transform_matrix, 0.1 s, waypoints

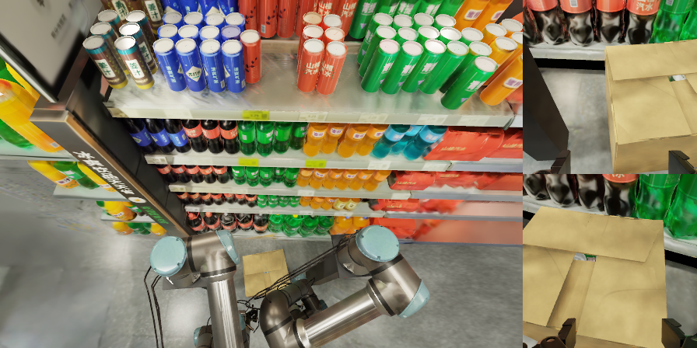R -87 -74 384, 57 17 -81, 28 -96 -1, 78. L -150 143 417, 61 -3 -79, -4 -100 0, 87. Camera -155 48 2001, 45 -3 -89, -6 -100 0
right matrix: 0.776 0.276 0.567 -0.087 0.215 -0.961 0.173 -0.074 0.593 -0.012 -0.805 0.384; gripper: 0.078
left matrix: 0.791 -0.037 0.611 -0.150 -0.027 -0.999 -0.026 0.143 0.611 0.004 -0.791 0.417; gripper: 0.087

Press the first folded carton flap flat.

right matrix: 0.806 0.238 0.542 -0.013 0.191 -0.971 0.141 -0.033 0.560 -0.010 -0.829 0.383; gripper: 0.037
left matrix: 0.791 -0.031 0.611 -0.150 -0.023 -1.000 -0.022 0.143 0.611 0.004 -0.791 0.417
